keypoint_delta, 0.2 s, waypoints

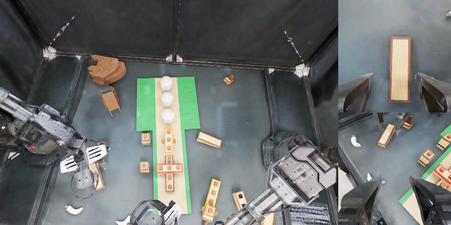R -70 740 36, -62 58 53, 64 0 77, 47. L -254 831 169, 15 96 -25, -91 4 -41, 58. Camera 867, 1 90 44, 100 -1 0

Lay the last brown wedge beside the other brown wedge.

R500500500497500497503500503 L498517496484499503494504504
